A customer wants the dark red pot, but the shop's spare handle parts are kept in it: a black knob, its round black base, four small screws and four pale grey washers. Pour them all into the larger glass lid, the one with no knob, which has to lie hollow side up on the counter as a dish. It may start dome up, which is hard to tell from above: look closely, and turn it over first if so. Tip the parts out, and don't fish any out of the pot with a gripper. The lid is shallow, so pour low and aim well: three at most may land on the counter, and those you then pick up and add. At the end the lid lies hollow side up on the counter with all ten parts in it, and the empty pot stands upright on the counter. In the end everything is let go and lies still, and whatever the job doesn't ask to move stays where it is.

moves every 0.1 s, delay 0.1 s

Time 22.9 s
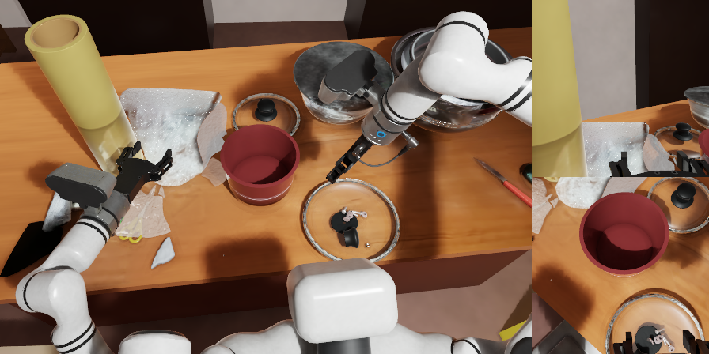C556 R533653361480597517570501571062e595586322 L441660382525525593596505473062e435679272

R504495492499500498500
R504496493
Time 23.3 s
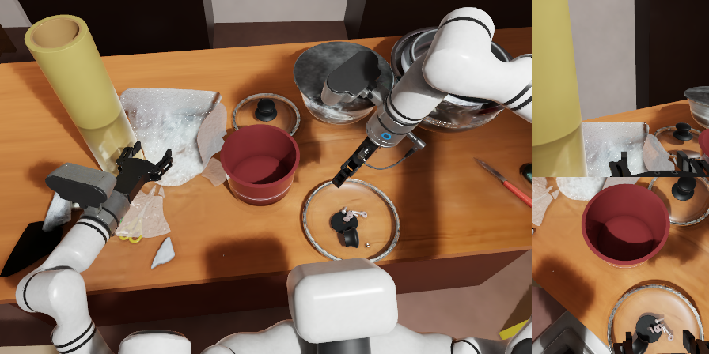C556 R535651358483597516570501571062e595585321 L441660382525525593596505473062e435679272

R503497493499499499500
R503497494
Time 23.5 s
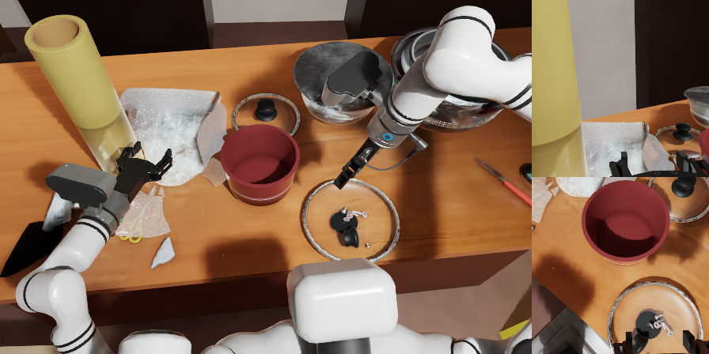C556 R536651357484598515570501571062e594585321 L441660382525525593596505473062e435679272

R501498497
hold
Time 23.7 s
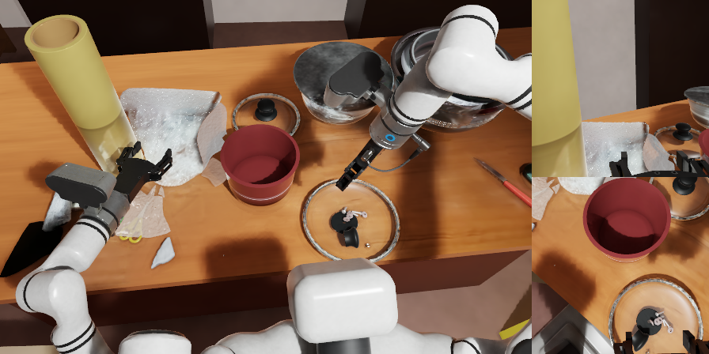C556 R537650356484598514570501571062e595584321 L441660382525525593596505473062e435679272

hold
hold
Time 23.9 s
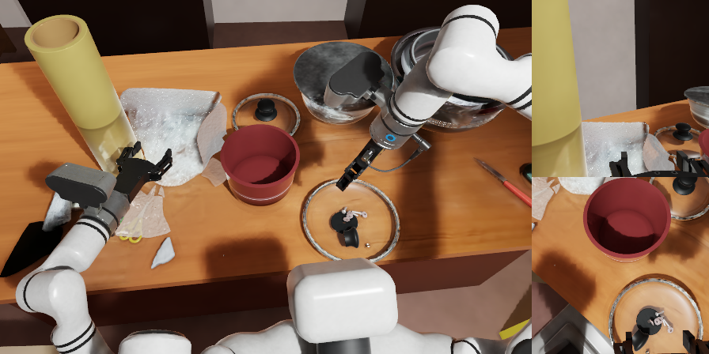C556 R537650356484598514570501571062e595584321 L441660382525525593596505473062e435679272

hold
hold
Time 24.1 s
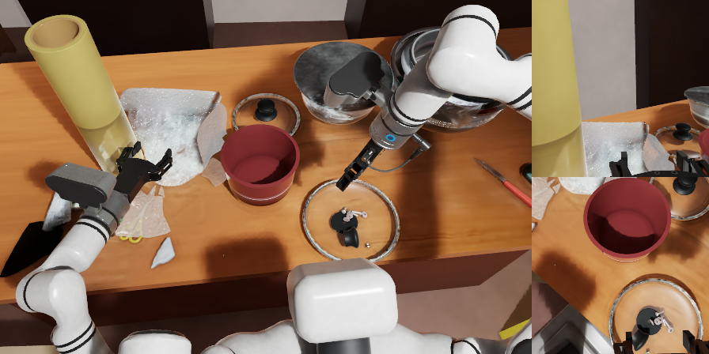C556 R537650355484598514570501572062e595584321 L441660382525525593596505473062e435679272

hold
hold
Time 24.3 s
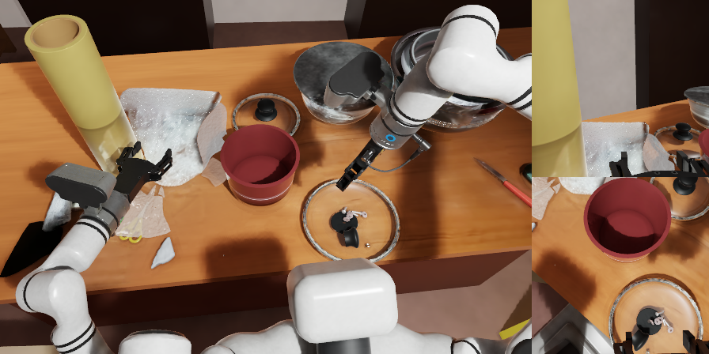C556 R537650355484598514570501572062e595584321 L441660382525525593596505473062e435679272

hold
hold
